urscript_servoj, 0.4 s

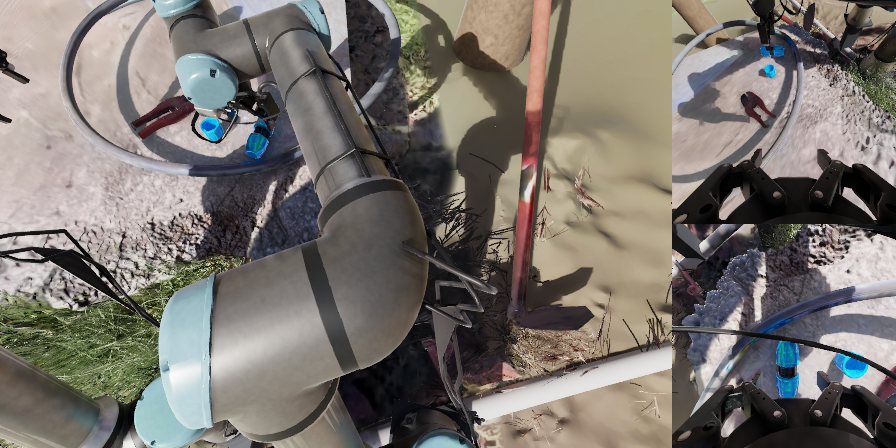R joints 120 -59 64 -98 -93 36, 568 245 435, 8 -1 -100, 11 99 0, 87. L joints 131 -62 49 -72 -110 -48, 471 681 561, 14 -32 -94, -99 -2 -14, 88. Camera 100 -105 1033, 39 18 -90, 20 -97 -11
servoj([2.0961, -1.0348, 1.1121, -1.7156, -1.6265, 0.6352]) # right
rq_move(1) # right
servoj([2.2804, -1.0817, 0.8586, -1.2498, -1.9126, -0.8411]) # left
rq_move(0) # left

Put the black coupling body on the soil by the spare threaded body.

servoj([2.0931, -1.0275, 1.1487, -1.7584, -1.6261, 0.6328]) # right
rq_move(0) # right
